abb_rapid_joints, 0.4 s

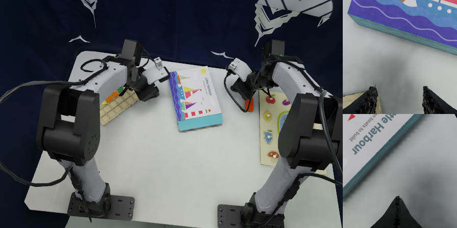R joints -3 116 84 -45 -25 -58, 432 -182 69, 23 40 -89, 85 -53 -2, 0. L joints -8 109 73 -34 20 45, 403 112 65, 26 -38 -89, -84 -54 -1, 47. Camera -13 22 793, 41 2 -91, 8 -100 1
T_ROB_R: MoveAbsJ [-2.9,116.1,84.4,-44.9,-24.6,-58.4], vmax, fine, tool0;
T_ROB_R: g_MoveTo 0.0;
T_ROB_L: MoveAbsJ [-8.5,108.8,72.6,-33.9,19.7,45.1], vmax, fine, tool0;
T_ROB_L: g_MoveTo 46.5;

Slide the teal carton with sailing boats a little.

T_ROB_R: MoveAbsJ [-1.0,118.8,79.7,-35.5,-25.7,-57.9], vmax, fine, tool0;
T_ROB_L: MoveAbsJ [-10.1,112.9,70.1,-26.3,21.6,45.0], vmax, fine, tool0;
T_ROB_L: g_MoveTo 38.0;
